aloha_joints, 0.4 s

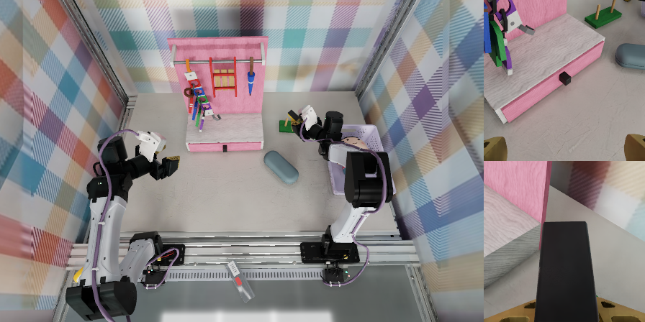R joints 0 103 54 26 -35 -25, 480 -219 147, 76 55 -33, 63 -75 19, 22. L joints 7 49 52 -40 41 26, 261 226 271, 67 -59 -46, -65 -76 3, 64. Camera -161 1 954, 50 0 -87, -1 -100 -1
[0.124, 0.861, 0.908, -0.700, 0.721, 0.449, 0.69, -0.006, 1.799, 0.938, 0.455, -0.610, -0.440, 0.23]

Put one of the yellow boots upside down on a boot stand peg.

[0.135, 0.849, 0.911, -0.647, 0.707, 0.424, 0.69, -0.053, 1.870, 1.026, 0.378, -0.620, -0.382, 0.00]
